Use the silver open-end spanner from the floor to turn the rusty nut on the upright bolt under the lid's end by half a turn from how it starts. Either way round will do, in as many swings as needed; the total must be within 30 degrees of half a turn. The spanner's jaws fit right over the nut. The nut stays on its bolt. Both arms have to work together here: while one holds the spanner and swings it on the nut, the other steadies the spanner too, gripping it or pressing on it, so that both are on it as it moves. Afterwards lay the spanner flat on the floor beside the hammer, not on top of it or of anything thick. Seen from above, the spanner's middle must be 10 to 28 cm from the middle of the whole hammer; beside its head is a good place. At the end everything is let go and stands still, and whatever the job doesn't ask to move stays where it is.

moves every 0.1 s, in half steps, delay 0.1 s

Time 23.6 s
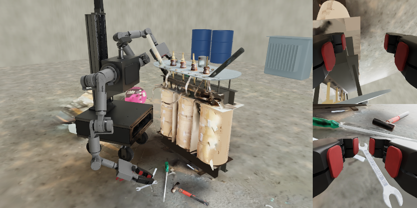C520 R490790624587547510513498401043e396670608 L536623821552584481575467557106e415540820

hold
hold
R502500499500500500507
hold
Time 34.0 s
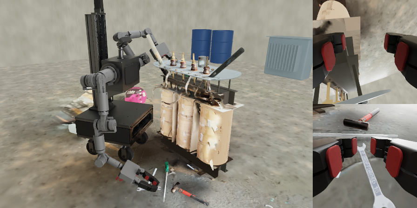C520 R499793606587545479478497402042e399676625 L536623821552584481575467557106e415540820

R501500480500514500508e500502506
R499502475500512500500e500502511
R499500479500512500500
R498500482500512500510
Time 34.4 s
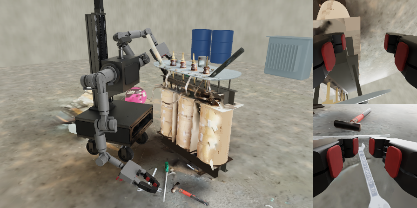C520 R500793601585544471469497405043e400676628 L536623821552584481575467557106e415540820

R498500482500510500500
R498500484500508500500
R498500484500508500509
R497500486500508500500
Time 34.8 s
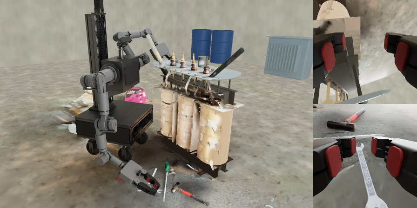C520 R499793598583544466463498407049e400677629 L536623821552584481575467557106e415540820

R498500488500508500500
R498500490500506500507
R498500490501506502500
R498502490
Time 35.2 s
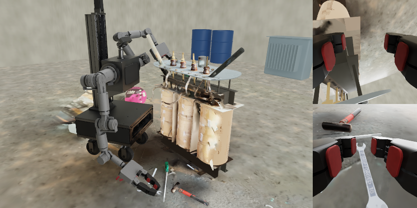C520 R499793596581544462458498409043e400677631 L536623821552584481575467557106e415540820

R498500488500504500507e502500506
R497500492500504500500
R499500496500504500500
R500500494
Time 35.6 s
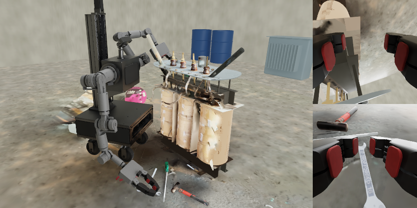C520 R498794594579545459455498411043e400677630 L536623821552584481575467557106e415540820

R498500494500504500500
R498500494
R498500494500504500500
R499500496
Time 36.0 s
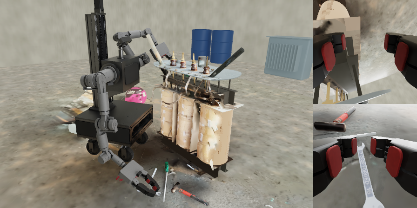C520 R498793593578545457453498412047e400677630 L536623821552584481575467557106e415540820

R499500496
R500500494498502501500
R500500494498504501506
R499500496
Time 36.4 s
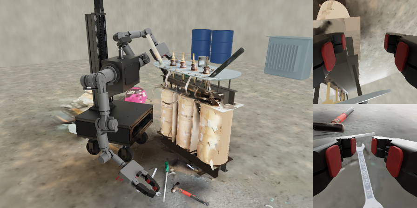C520 R497793592578545456452497412048e401677631 L536623821552584481575467557106e415540820

R499500496500504500500
R498500494500504500507
hold
hold
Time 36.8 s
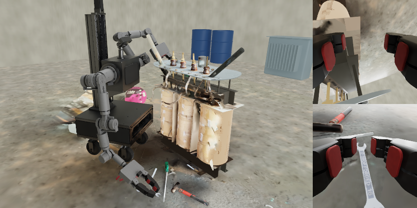C520 R497793591577545454450498414042e401677633 L536623821552584481575467557106e415540820

R502500499500500500509
hold
hold
R500500500500500500508
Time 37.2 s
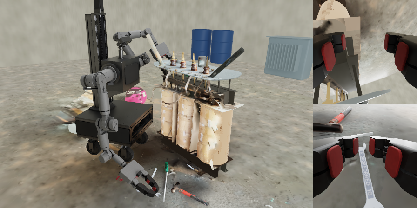C520 R497793591577545454450498414044e401677633 L536623821552584481575467557106e415540820

hold
hold
R500500500500500500507
hold
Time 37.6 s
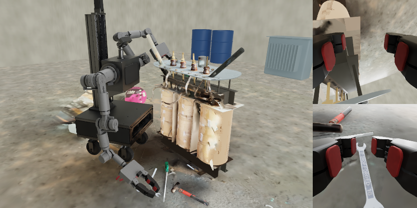C520 R497793591577545454450498414049e401677633 L536623821552584481575467557106e415540820

hold
R500500500500500500507
hold
hold
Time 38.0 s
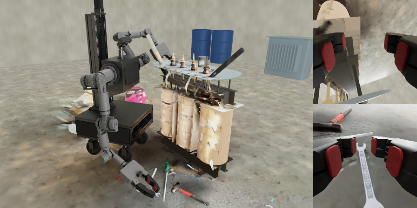C520 R497793591577545454450498414044e401677633 L536623821552584481575467557106e415540820

R500500500500500500506
hold
hold
R500500500500500500505
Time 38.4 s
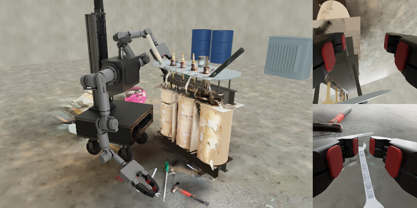C520 R497793591577545454450498414043e401677633 L536623821552584481575467557106e415540820

hold
hold
hold
hold
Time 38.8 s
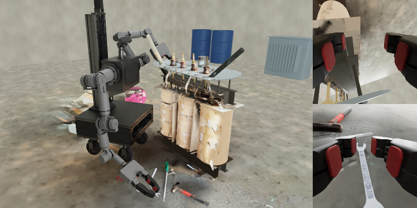C520 R497793591577545454449498414049e401677633 L536623821552584481575467557106e415540820

hold
hold
hold
hold
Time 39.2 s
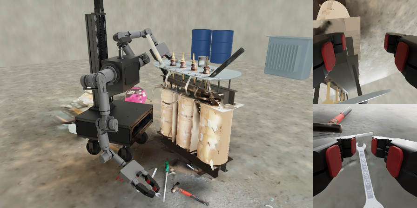C520 R497793591577545454449498414045e401677633 L536623821552584481575467557106e415540820

hold
hold
hold
hold
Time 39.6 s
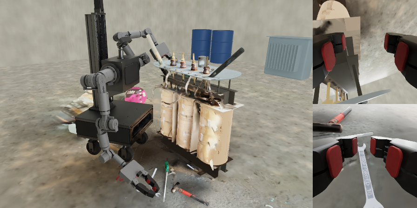C520 R497793591577545454449498414043e401677633 L536623821552584481575467557106e415540820

R500500500500500500506
hold
hold
R500500500500500500508
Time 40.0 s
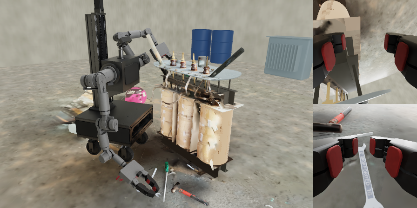C520 R497793591577545454449498414045e401677633 L536623821552584481575467557106e415540820

hold
hold
R500500500500500500508
hold
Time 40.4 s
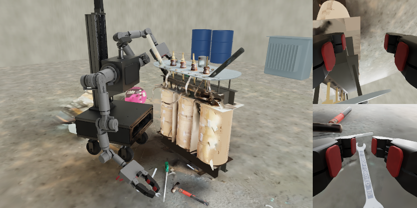C520 R497793591577545454449498414048e401677633 L536623821552584481575467557106e415540820

hold
R500500500500500500508
hold
hold
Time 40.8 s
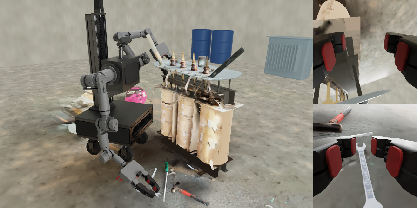C520 R497793591577545454449498414042e401677633 L536623821552584481575467557106e415540820

R500500500500500500506
hold
hold
R500500500500500500506
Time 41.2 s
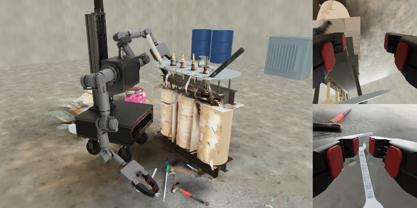C520 R497793591577545454449498414043e401677633 L536623821552584481575467557106e415540820

hold
hold
R500500500500500500505
hold
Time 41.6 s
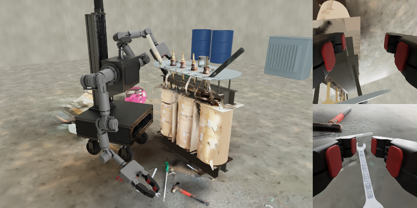C520 R497793591576545454449498414048e401677633 L536623821552584481575467557106e415540820

hold
R500500500500500500505
hold
hold
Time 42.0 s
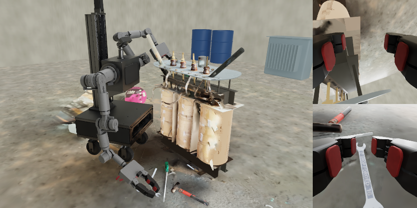C520 R497793591576545454449498414045e401677633 L536623821552584481575467557106e415540820

hold
hold
hold
hold
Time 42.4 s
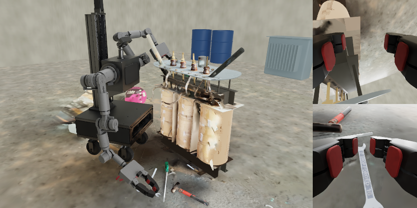C520 R497793591576545454449498414043e401677633 L536623821552584481575467557106e415540820

hold
hold
hold
R500500500500500500505
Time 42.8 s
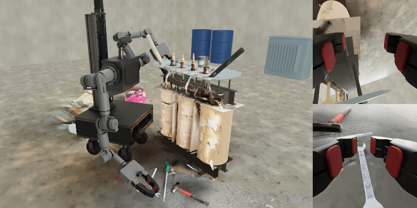C520 R497793591576545454449498414047e401677633 L536623821552584481575467557106e415540820

hold
hold
R500500500500500500507
hold
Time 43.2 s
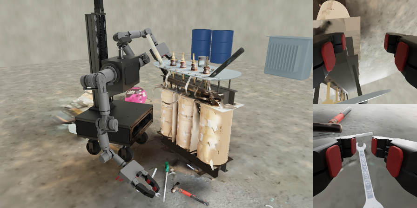C520 R497793591576545454449498414047e401677633 L536623821552584481575467557106e415540820

hold
R502500499500500500508
R500500500
hold
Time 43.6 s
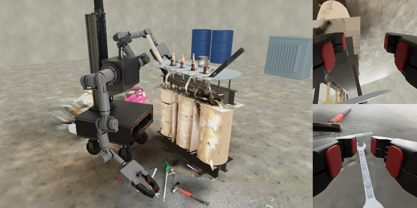C520 R497793591576545454449497414042e401677633 L536623821552584481575467557106e415540820

R499500498500500500509
R502500499
R503498501502494499500
R503498503502490499508
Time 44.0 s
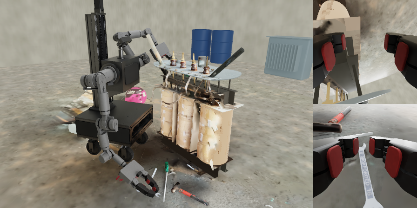C520 R497793591577545454450498413043e401677632 L536623821552584481575467557106e415540820

R502500499501490497500e497498486
R505500502501490497500e500498494
R506500506502490499507
R503500503502490499500
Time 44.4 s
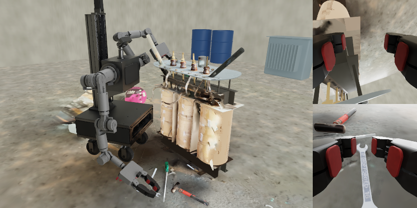C520 R498793592581544461456499410049e400677629 L536623821552584481575467557106e415540820

R502500499502492499500
R504500501500492500507
R506500500500492500500
R505500502501492502500
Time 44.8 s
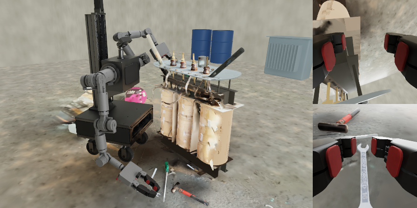C520 R499793592583545466462500408043e400676626 L536623821552584481575467557106e415540820

R505500502501492502506
R501502496e508500505
Re511504519
R503500503501500497506
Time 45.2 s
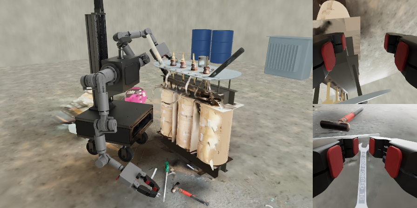C520 R499794592584546470466500406043e400675624 L536623821552584481575467557106e415540820

Re501502515
R499502504e499498496
R500502500501500502507e497496486
Re496496484
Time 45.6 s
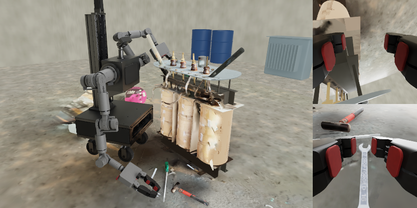C520 R500794593584545470466501406047e401676627 L536623821552584481575467557106e415540820

R500498494
hold
Re499502504
Re499500504
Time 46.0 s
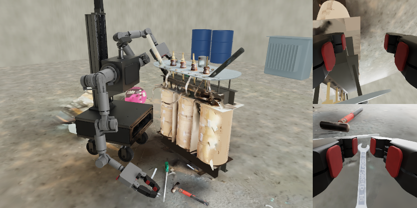C520 R499794592584545470466501406043e401676625 L536623821552584481575467557106e415540820

R500500500500500500506e500502506
Re499502509
hold
R500500500500500500505
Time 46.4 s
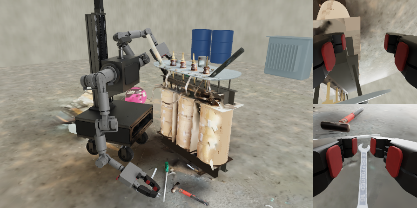C520 R500794592584545470466501406047e401676625 L536623821552584481575467557106e415540820

hold
hold
R500500500500500500506
hold
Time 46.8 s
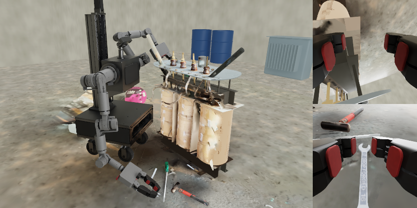C520 R500794592584545470466501406047e401675625 L536623821552584481575467557106e415540820

hold
R500500500500500500508
hold
hold
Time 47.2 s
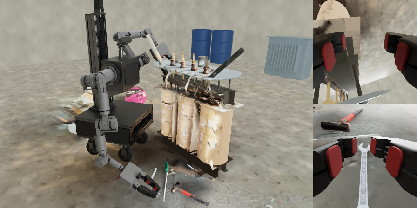C520 R500794592584545470466501406043e401675625 L536623821552584481575467557106e415540820

R500500500500500500507
hold
hold
R500500500500500500508
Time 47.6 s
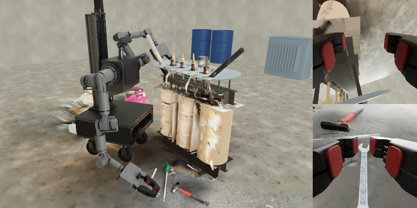C520 R500794592584545470466501406045e401675625 L536623821552584481575467557106e415540820

hold
hold
R500500500500500500508
hold
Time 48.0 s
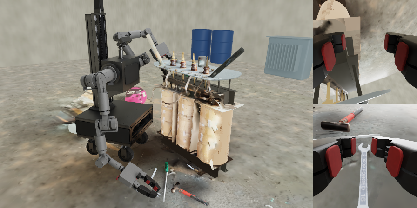C520 R500794592584545470466501406048e401675625 L536623821552584481575467557106e415540820

hold
R500500500500500500509
hold
hold
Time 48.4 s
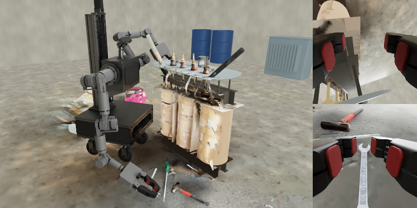C520 R500794592584545470466501406042e401675625 L536623821552584481575467557106e415540820

R500500500500500500509
hold
hold
R501500502500500500507
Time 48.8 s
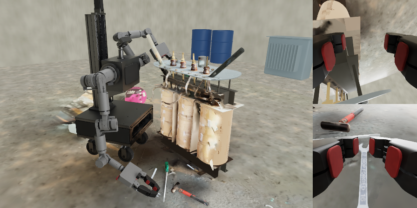C520 R500794592584545470466501406043e401675625 L536623821552584481575467557106e415540820

hold
hold
R500500500500500500506
hold
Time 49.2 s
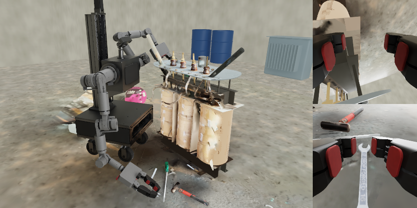C520 R500794592584545470466501406049e401675625 L536623821552584481575467557106e415540820

hold
R500500500500500500506
hold
hold
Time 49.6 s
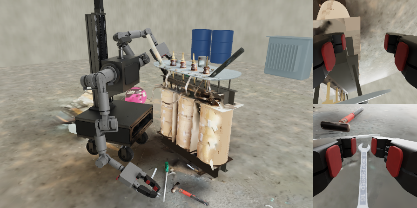C520 R500794592584545470466501406044e401675625 L536623821552584481575467557106e415540820

R500500500500500500505
hold
hold
hold
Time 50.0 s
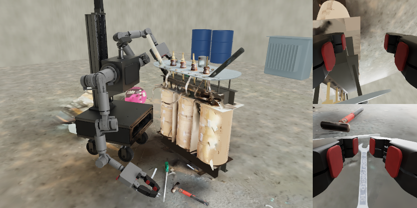C520 R500794592584545470466501406043e401675625 L536623821552584481575467557106e415540820

hold
hold
hold
hold
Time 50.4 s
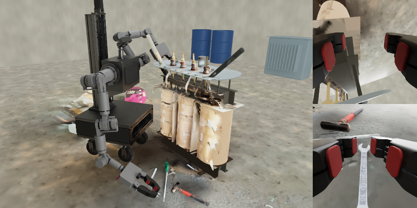C520 R499794592584545470466501406047e401675625 L536623821552584481575467557106e415540820

hold
hold
hold
hold
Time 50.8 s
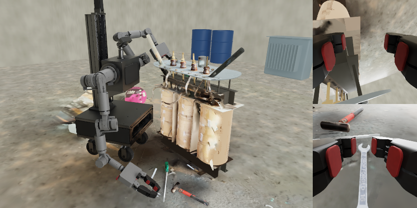C520 R499794592584545470466501406046e401675625 L536623821552584481575467557106e415540820

hold
R500500500500500500507
hold
hold
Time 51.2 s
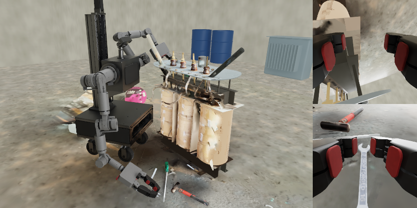C520 R499794592584545470466501406042e401675625 L536623821552584481575467557106e415540820

R500500500500500500508
hold
hold
R500500500500500500509
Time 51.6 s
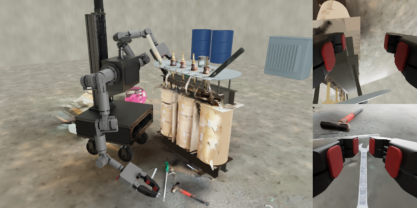C520 R499794592584545470466501406044e401675625 L536623821552584481575467557106e415540820

hold
hold
R500500500500500500507
hold
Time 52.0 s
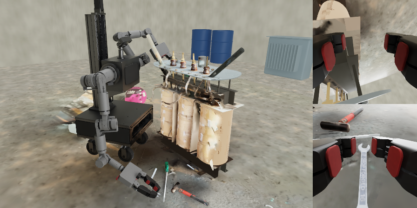C520 R499794592584545470466501406049e401675625 L536623821552584481575467557106e415540820

hold
R500500500500500500507
hold
hold
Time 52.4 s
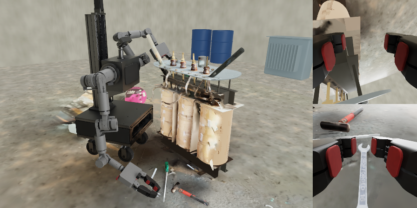C520 R499794592584545470466501406043e401676625 L536623821552584481575467557106e415540820

R500500500500500500496
R500502500500500500495
hold
hold
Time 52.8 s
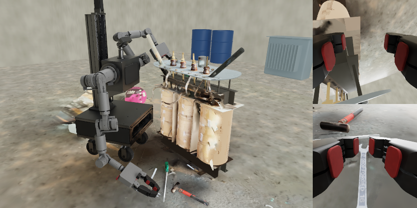C520 R500794591584545470466501406039e401676625 L536623821552584481575467557106e415540820

R498502501
R498502501500500500495
hold
R500502500501500502509
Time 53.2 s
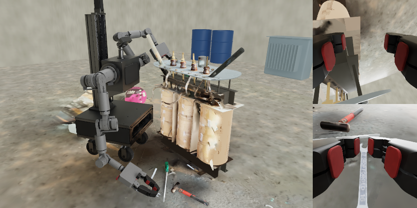C520 R499794592584545470466501406037e401676626 L536623821552584481575467557106e415540820

R500504500
Re501502508
R499504503
R497504503
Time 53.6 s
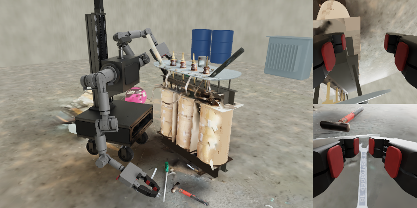C520 R500794592584546470466500406036e401676625 L536623821552584481575467557106e415540820

R497502503
hold
R500500500
hold
